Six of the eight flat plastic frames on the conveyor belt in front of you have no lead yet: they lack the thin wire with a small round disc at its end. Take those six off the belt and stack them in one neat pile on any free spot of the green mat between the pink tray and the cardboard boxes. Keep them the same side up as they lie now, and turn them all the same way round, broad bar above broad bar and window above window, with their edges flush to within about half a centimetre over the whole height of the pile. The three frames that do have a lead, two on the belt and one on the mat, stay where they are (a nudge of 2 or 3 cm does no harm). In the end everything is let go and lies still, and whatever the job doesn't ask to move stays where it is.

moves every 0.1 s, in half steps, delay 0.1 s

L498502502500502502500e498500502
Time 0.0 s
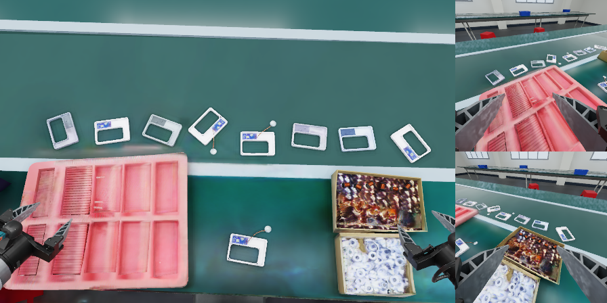C571 R602724286472555578594499535082e597659168 L405728291535559573590499457083e395643184

L494504504500506506500e495502508
L491508511503510512500e489504515
L485512517505516518500e482506523
L482518523506522522500e476508534
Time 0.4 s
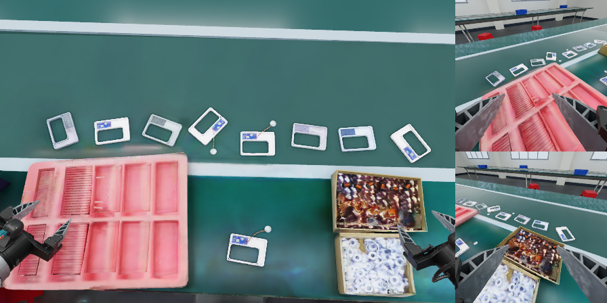C571 R602724286472555578594499535082e597659168 L404730293536560571586507450083e393644187

L478522530506528528500e473510542
L478524536506534532500e472512550
L477524542508538533500e470512558
L477526548509540535500e471514564
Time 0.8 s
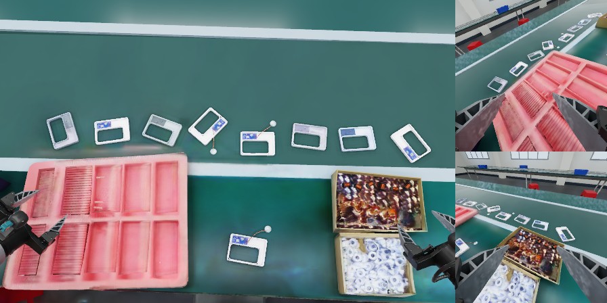C571 R602724286472555578594499535082e597659168 L399735300538565566568528433083e387646196

L478530550509544537500e471516570
L480530556509548539500e473516576
L480530562507550540500e478518582
L485530565507554542500e482520587
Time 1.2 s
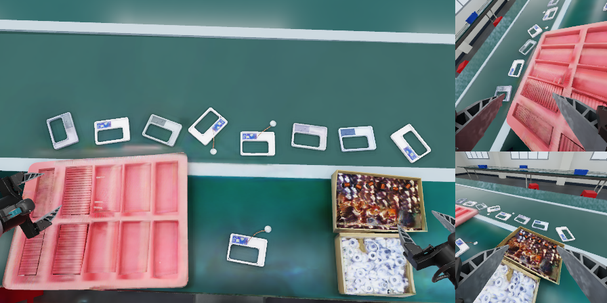C571 R602724286472555578594499535082e597659168 L395741310539573556531547417083e382649211

L485530567507554542500e488520589
L487528569505554540500e494520591
L487528569503554540500e501520592
L487528569501554542500e507520592
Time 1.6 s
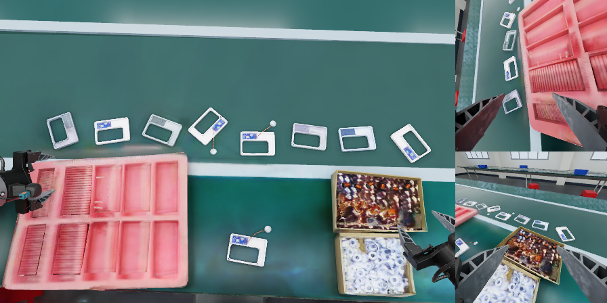C571 R602724286472555578594499535082e597659168 L392747323535583543481552417083e381653229

L489526569501552540500e512520589
L489522571499548538500e518518587
L489516571499544538500e522518585
L491512569499542538500e528516578
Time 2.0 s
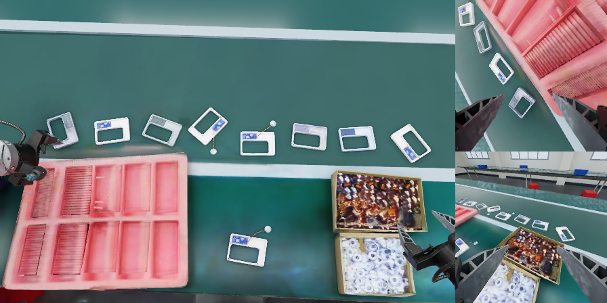C571 R602724286472555578594499535082e597659168 L389753336523592531439539431083e384657246

L493508565496540534500e529516572
L492502561496536532500e533516568
L494502555496530530500e532514560
L495500548494526529500e532512554
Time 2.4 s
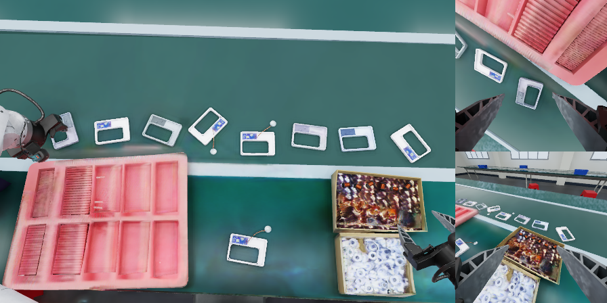C571 R602724286472555578594499535082e597659168 L386754347506597525416518450083e390660260

L497496542496522524500e532510548
L497496536497518520500e527508538
L496496528497512516500e522506530
L500496522497508510500e518504523
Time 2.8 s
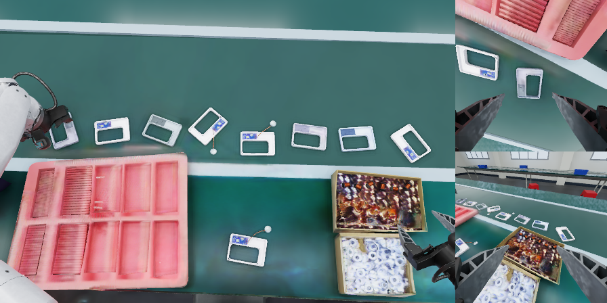C571 R602724286472555578594499535082e597659168 L385754355494597522408503461083e395661267

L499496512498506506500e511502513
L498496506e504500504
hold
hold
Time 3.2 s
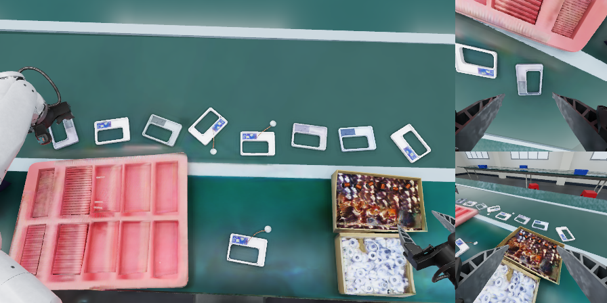C571 R602724286472555578594499535082e597659168 L385753356492597521407501463083e397662270

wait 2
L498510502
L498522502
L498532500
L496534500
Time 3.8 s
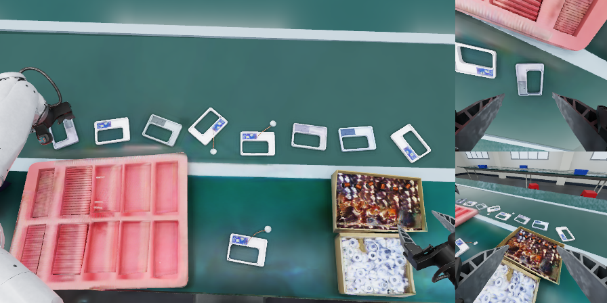C571 R602724286472555578594499535082e597659168 L385756357493597522407501464083e398663271

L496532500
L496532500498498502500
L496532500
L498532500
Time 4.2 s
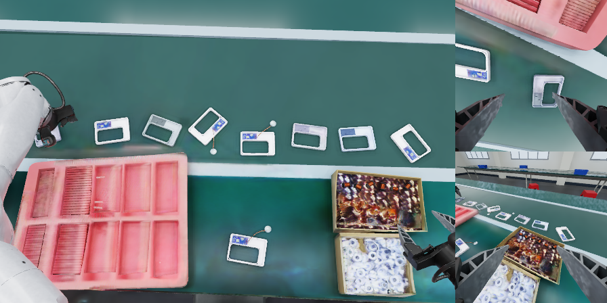C571 R602724286472555578594499535082e597659168 L385762358492597521407500463083e401666273

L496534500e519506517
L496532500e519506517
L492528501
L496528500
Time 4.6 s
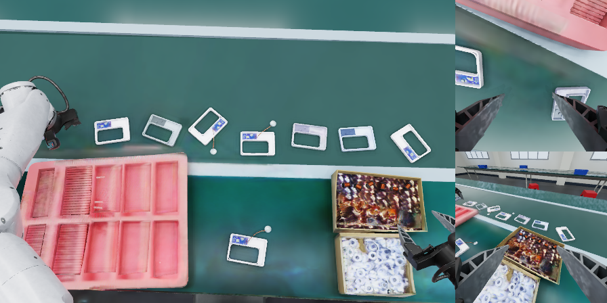C571 R602724286472555578594499535082e597659168 L384768358492597521407501463083e404668276

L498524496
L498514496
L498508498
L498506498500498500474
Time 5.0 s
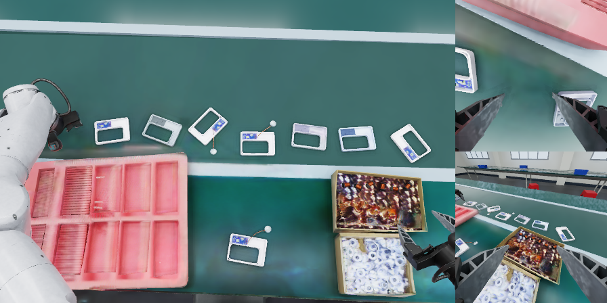C571 R602724286472555578594499535082e597659168 L384771358492598521407500463083e406670277

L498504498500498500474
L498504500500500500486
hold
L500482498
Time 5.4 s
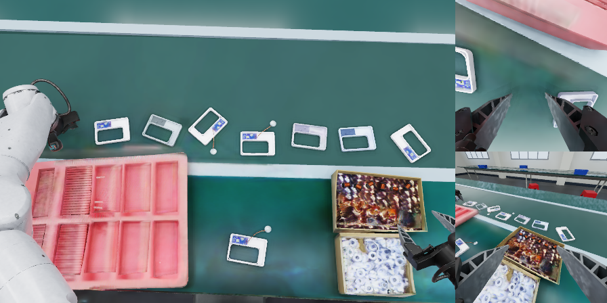C571 R602724286472555578594499535082e597659168 L384771358492597521407500463058e405669277

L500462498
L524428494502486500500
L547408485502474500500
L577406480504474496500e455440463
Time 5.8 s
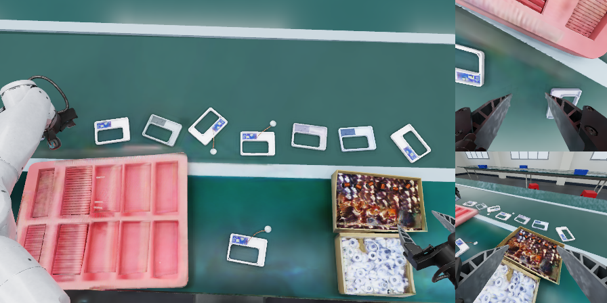C571 R602724286472555578594499535082e597659168 L388760355488598519412498453058e400663273

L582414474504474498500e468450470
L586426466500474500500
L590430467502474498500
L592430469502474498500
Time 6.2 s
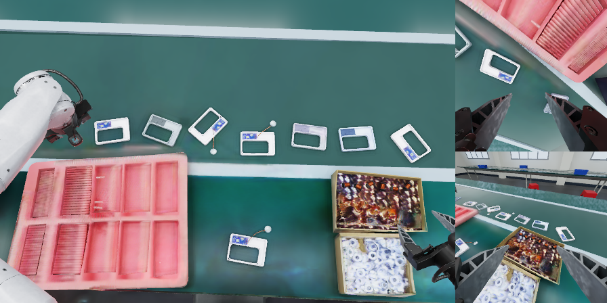C571 R602724286472555578594499535082e597659168 L404744348485597516424499435058e394655268

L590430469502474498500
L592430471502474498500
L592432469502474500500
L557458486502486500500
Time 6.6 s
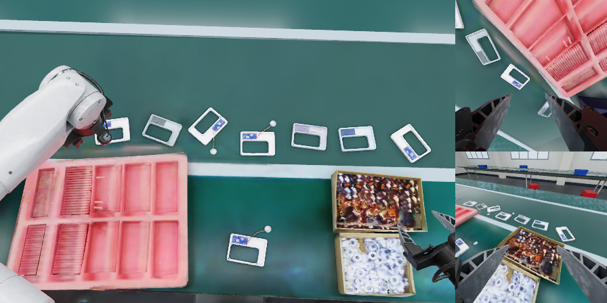C571 R602724286472555578594499535082e597659168 L422731340481597512440499420058e394652268

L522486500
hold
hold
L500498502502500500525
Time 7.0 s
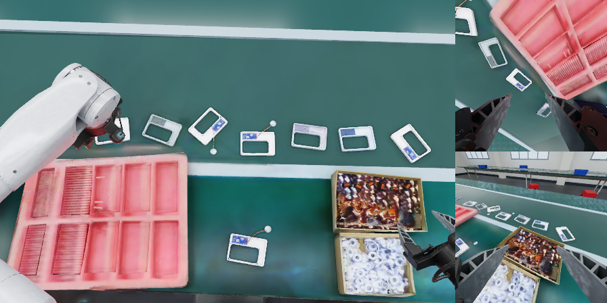C571 R602724286472555578594499535082e597659168 L424729340482597513440499420058e395651269

L500498502502500500525
L500498502500500500514
hold
hold
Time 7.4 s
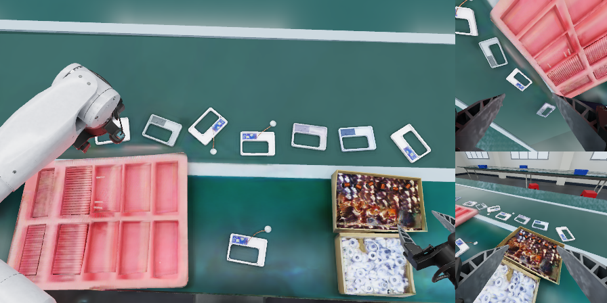C571 R602724286472555578594499535082e597659168 L424729340482597513441499419082e395651269

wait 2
L496502506502502500500e498502498
L484508523508502501500e498504498
L465518547514502503500e498508498
L446530562518502505500e500514498
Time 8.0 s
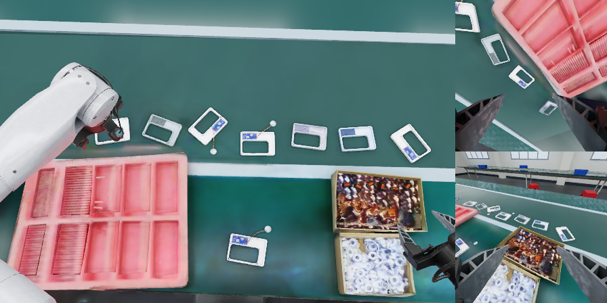C571 R602724286472555578594499535082e597659168 L422730346481596520439504421082e395652269

L429536571523504506500e500518498
L415542574525508508500e498522496
L401544573523510512500e500524496
L392548562519514515500e500526498
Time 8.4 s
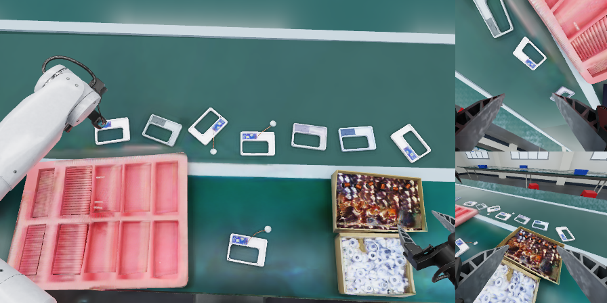C571 R602724286472555578594499535082e597659168 L406736363478590539433515427082e395656268

L391552552517518515500e500526496
L390556534513520515500e500528494
L391558514505522516500e499528492
L395562493499522516500e499528492
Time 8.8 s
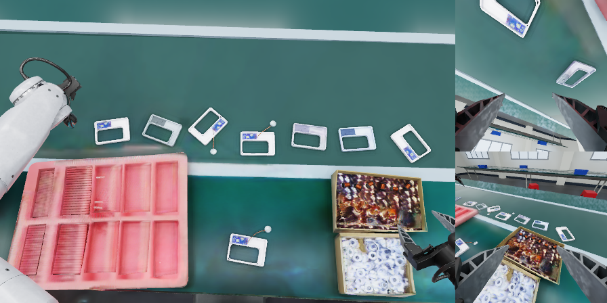C571 R602724286472555578594499535082e597659168 L385746372477582552420514441082e395661267

L402562479497522514500e499526490
L413562464491522511500e497522490
L418558454487518509500e499520492
L430550451486514507500e499518492
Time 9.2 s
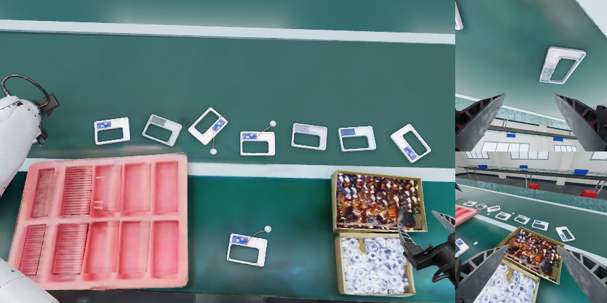C571 R602724286472555578594499535082e597659168 L368757367479583552411506455082e394665266

L445542454488512505500e499516492
L459532461490508503500e500512494
L474518474492504503500e500506496
L489508489e500502498
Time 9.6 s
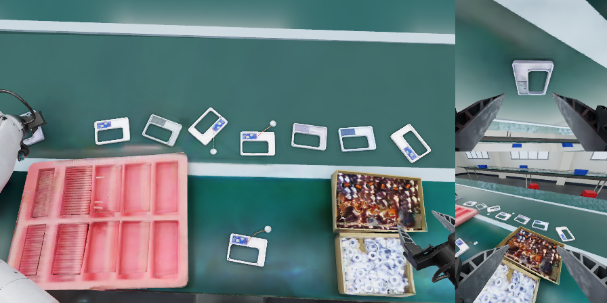C571 R602724286472555578594499535082e597659168 L360764360480586548408500461082e394668265

L496502496
hold
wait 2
L502514498
L502526496502498500500
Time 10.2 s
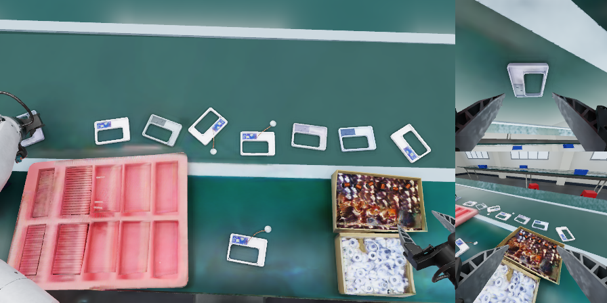C571 R602724286472555578594499535082e597659168 L359764359480586547408500461082e395669265

L504526498
L502524498
L502524502
L500520500
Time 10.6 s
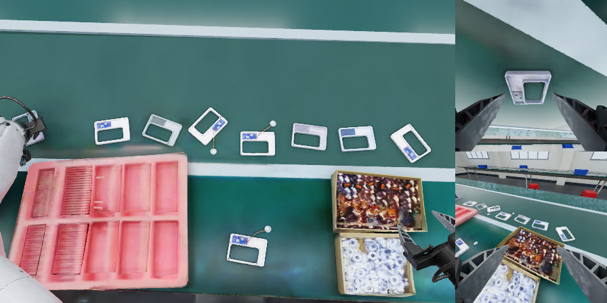C571 R602724286472555578594499535082e597659168 L360769359480585548408500461082e396671266

L500512500
L498504500500500500475
L500502500500500500475
L500502500500500500486
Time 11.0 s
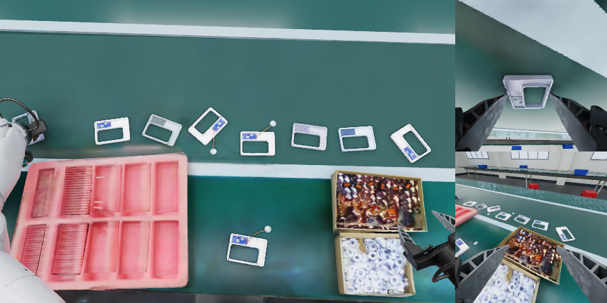C571 R602724286472555578594499535082e597659168 L360771359480586548408501461067e397672267

L500502500500500500491
L500482500500500500491
L502462500500500500491
L524426494500516500490
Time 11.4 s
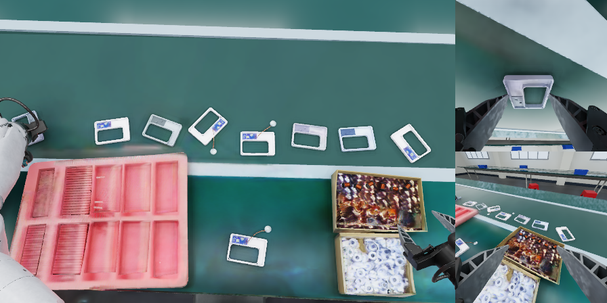C571 R602724286472555578594499535082e597659168 L360768358480586547408500460067e395669264

L549406486502534500490
L531434490502522500490
L510476497
hold
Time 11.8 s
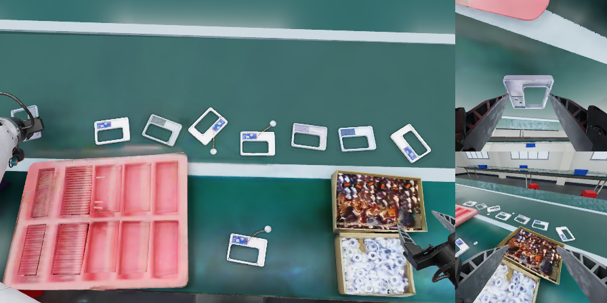C571 R602724286472555578594499535082e597659168 L366756357487586550403500474067e389662257

hold
hold
L519500513502506500490e502500506
L575504543506524502490e512502523
L656506577512548501490e527504546
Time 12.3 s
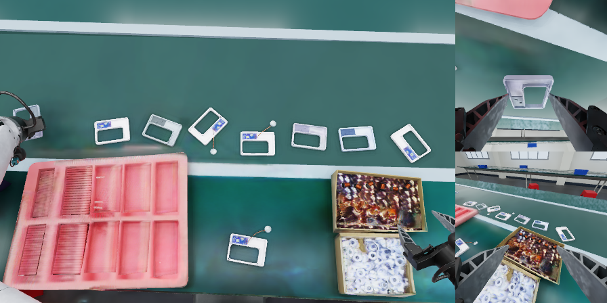C571 R602724286472555578594499535082e597659168 L371756360489585552402499480067e391662261

L741506595516574501490e543504567
L811502584518596503490e558500580
L706500543512562501490e540498551
L729498512512570499490e548492555
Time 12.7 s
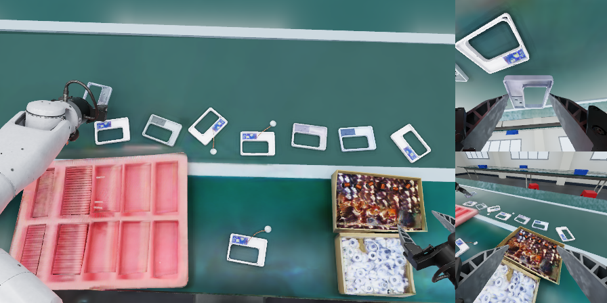C571 R602724286472555578594499535082e597659168 L421757375519578559405498533067e399662272

L807498472516606503490e571484573
L746496468508580501490e558488556
L717500424506582504490e564480552
L746510354507618510490e587470560
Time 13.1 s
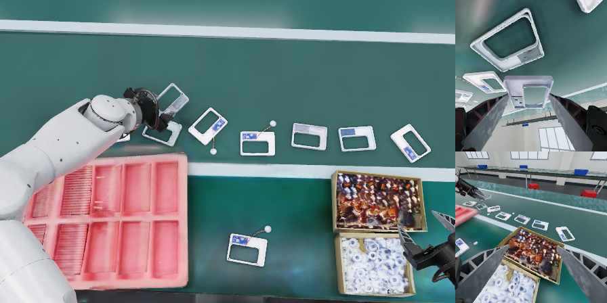C571 R602724286472555578594499535082e597659168 L467757368549575545441491580067e411659283

L686506382500586506490e567478545
L625514367499580510490e567474535
L605528312497608518490e583464538
L584532279491620521490e599460537
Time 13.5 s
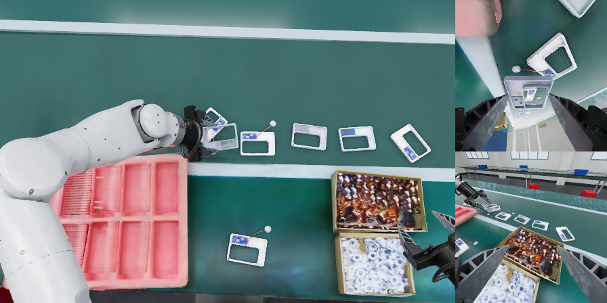C571 R602724286472555578594499535082e597659168 L503761334561579500514490599067e425654291

L515528322492598523490e584462524
L479522373494572523490e561470514
L479510429497542514490e537480507
L490502475498516504490e514490503
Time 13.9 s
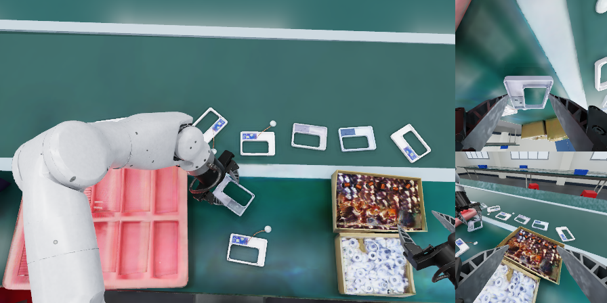C571 R602724286472555578594499535082e597659168 L503765306540586468563500578067e438648296

L496500494
hold
hold
hold
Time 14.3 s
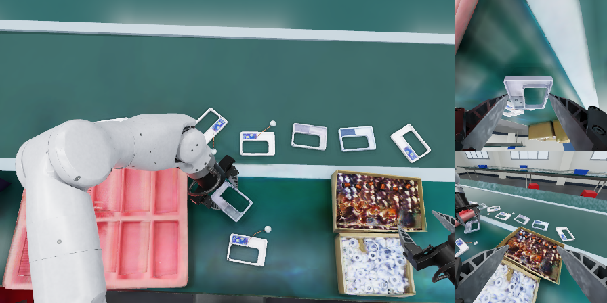C571 R602724286472555578594499535082e597659168 L502765305540586467564500577067e440648296

L500504502
L498510502
L498518500
L498520498
L500518498
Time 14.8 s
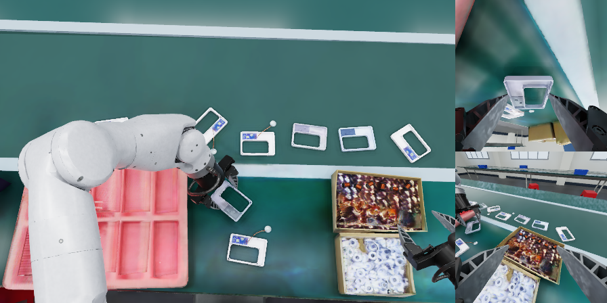C571 R602724286472555578594499535082e597659168 L502768306540585467564500577067e440649296

L500514500
L500508500500500502517
L500504500500500502517
L500482500500500500512
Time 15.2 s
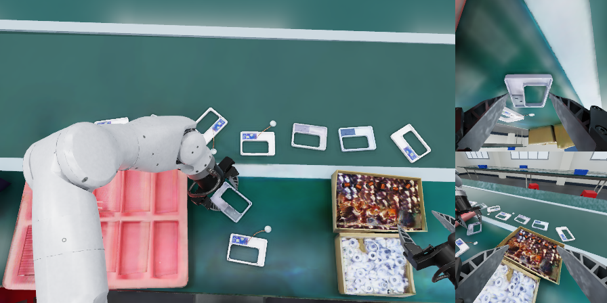C571 R602724286472555578594499535082e597659168 L502769306539586467564500577081e440649296

L500462500
L479430516502484500500
L460408529500470500500
L437408545502464500500
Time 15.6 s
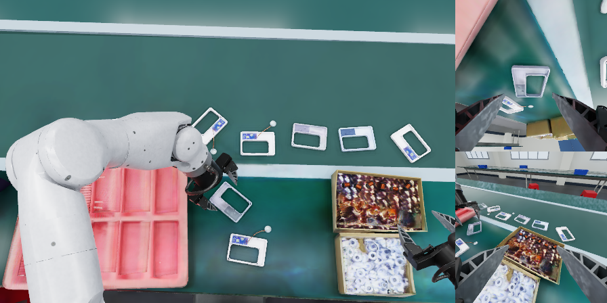C571 R602724286472555578594499535082e597659168 L498757308542586471556501583082e434642293

L429418547502464500500
L421428550500462500500
L420430552500462500500
L418432554502462500500
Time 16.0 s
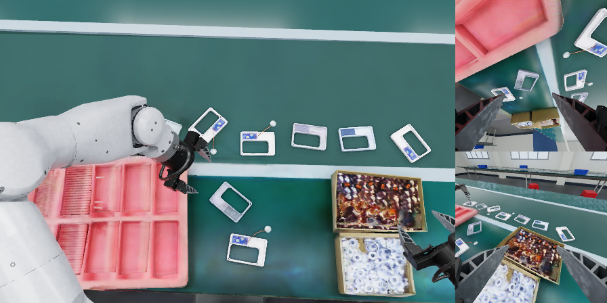C571 R602724286472555578594499535082e597659168 L483742318548586483532501595082e420630285

L420430554502462500500
L452458532500478500500
L485486511500494498500
hold
